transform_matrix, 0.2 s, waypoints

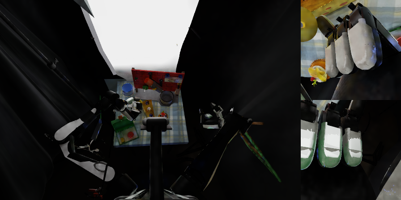R 410 -337 145, 93 -5 -37, 22 -72 66, 60, tips 47 121 71, 59 41 84, 27 85 -5, 45 78 -12, 57 81 -32. L 440 97 145, 83 -28 -48, -52 -8 -85, 40, tips 36 -106 74, 40 -43 81, 18 -76 6, 34 -76 -8, 48 -75 -21. Camera -30 3 1076, 47 2 -88, 1 -100 -1
right matrix: 0.299 0.224 0.928 0.410 0.696 -0.716 -0.052 -0.337 0.653 0.661 -0.370 0.145; gripper: 0.060; thumb: 0.047 0.121 0.071; index: 0.059 0.041 0.084; middle: 0.027 0.085 -0.005; ring: 0.045 0.078 -0.012; little: 0.057 0.081 -0.032
left matrix: -0.198 -0.520 0.831 0.440 -0.957 -0.078 -0.278 0.097 0.209 -0.850 -0.483 0.145; gripper: 0.040; thumb: 0.036 -0.106 0.074; index: 0.040 -0.043 0.081; middle: 0.018 -0.076 0.006; ring: 0.034 -0.076 -0.008; little: 0.048 -0.075 -0.021

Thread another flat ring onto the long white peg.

right matrix: 0.299 0.224 0.928 0.410 0.696 -0.716 -0.051 -0.337 0.653 0.661 -0.370 0.145; gripper: 0.063; thumb: 0.047 0.120 0.071
left matrix: -0.310 -0.410 0.858 0.467 -0.945 0.034 -0.325 0.083 0.104 -0.911 -0.398 0.145; gripper: 0.000
